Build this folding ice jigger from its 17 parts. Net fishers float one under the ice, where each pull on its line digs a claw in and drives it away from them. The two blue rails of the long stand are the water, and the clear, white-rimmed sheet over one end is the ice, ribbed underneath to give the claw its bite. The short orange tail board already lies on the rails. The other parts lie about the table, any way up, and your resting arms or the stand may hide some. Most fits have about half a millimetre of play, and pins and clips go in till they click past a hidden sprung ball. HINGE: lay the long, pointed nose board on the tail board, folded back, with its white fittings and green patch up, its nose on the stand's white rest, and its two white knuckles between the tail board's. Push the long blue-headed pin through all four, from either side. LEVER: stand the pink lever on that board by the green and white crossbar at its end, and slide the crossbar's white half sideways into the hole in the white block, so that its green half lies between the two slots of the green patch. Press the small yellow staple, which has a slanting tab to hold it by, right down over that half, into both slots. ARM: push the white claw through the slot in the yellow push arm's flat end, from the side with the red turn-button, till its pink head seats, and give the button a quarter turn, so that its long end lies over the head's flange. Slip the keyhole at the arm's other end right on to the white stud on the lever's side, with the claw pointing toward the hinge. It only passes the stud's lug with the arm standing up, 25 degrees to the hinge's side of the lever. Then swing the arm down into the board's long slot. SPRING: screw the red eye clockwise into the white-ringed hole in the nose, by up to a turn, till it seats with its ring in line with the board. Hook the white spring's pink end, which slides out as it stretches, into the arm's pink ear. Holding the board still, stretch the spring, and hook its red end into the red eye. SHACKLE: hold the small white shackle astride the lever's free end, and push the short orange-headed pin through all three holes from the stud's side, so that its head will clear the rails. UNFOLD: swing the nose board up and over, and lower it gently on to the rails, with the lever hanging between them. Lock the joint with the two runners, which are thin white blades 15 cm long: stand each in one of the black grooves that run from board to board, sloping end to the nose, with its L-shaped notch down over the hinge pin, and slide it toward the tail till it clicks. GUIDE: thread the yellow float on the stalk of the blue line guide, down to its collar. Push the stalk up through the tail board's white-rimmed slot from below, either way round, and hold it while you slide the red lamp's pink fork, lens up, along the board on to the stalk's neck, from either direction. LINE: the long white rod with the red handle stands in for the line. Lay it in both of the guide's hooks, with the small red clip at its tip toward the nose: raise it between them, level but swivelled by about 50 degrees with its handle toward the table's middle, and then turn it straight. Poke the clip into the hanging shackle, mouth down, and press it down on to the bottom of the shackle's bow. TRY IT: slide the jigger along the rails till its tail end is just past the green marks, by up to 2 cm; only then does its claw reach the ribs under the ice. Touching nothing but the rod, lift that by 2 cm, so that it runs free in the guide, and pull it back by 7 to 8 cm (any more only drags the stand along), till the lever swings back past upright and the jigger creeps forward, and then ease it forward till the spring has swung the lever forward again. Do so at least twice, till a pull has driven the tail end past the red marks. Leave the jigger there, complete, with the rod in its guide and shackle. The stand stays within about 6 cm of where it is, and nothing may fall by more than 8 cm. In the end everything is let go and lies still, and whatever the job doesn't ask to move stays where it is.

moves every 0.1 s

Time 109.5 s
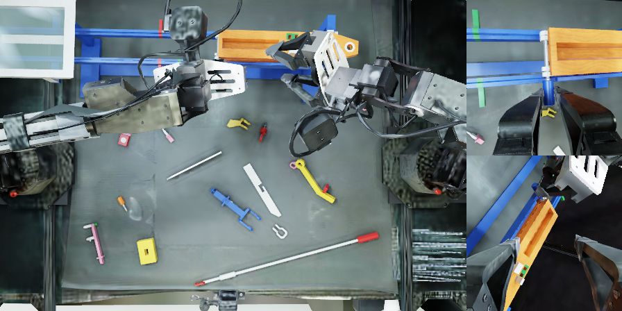C588 R518646292427561531455423545060 L494666297524584549597475496011

L499501515
L499500512
L499501510
L499500511
L499501510
L499501510
L499501510
L499500510
L499500510
L499500510
L499501507
L499500504
L500500501
L500500500
hold
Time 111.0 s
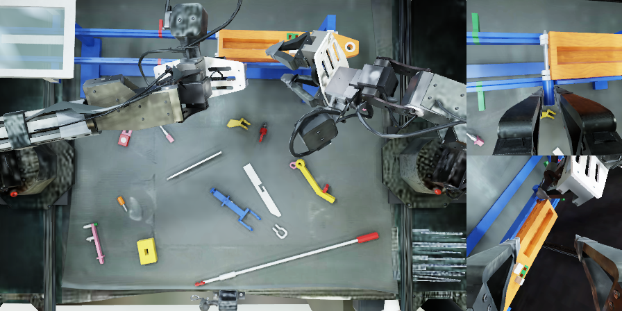C588 R518646292427561531455423545060 L494666298524584549597475497011

hold
hold
hold
L500499500500500500520
L500500500500500500520
L500499500500500500515
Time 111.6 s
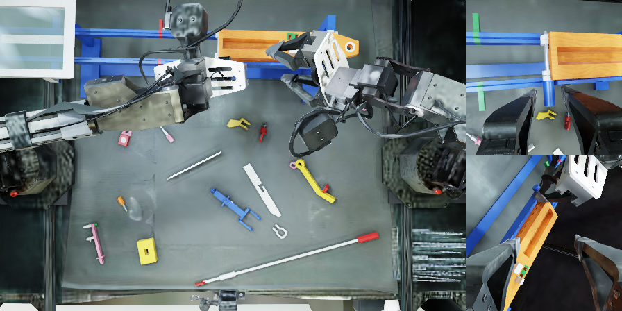C588 R518646292427561531455423545060 L494667298523584549597475497029

hold
hold
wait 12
L491485486500502501500
L482470473500504503500
L476479465500510506500
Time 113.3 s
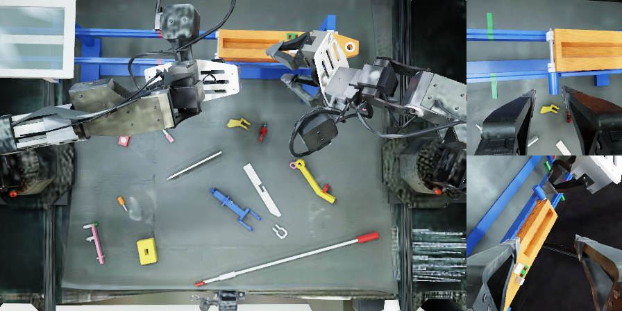C588 R518646292427561531455423545060 L490661294522584549597477495030

L474495463500516509500
L480507475500512509500
L482513478499513510508
L482516477499516512508
L481518475499520513505
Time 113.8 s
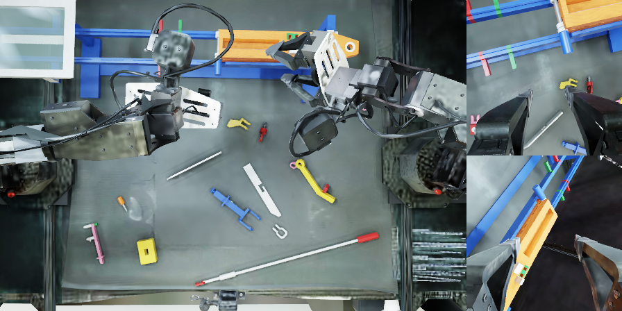C588 R518646292427561531455423545060 L483662283521588543596490474037

L483518476499520512500
L486518476499520512500
L487518478499520512500
L489519479498521512500
L491519480498521511500
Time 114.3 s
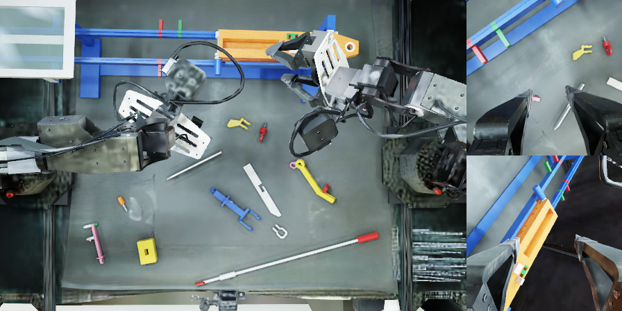C588 R518646292427561531455423545060 L478667275518592536584504446038

L492519482498520511500
L495518482498521510500
L496519483498521510500
L498520484498521510500
L500522486498521511500
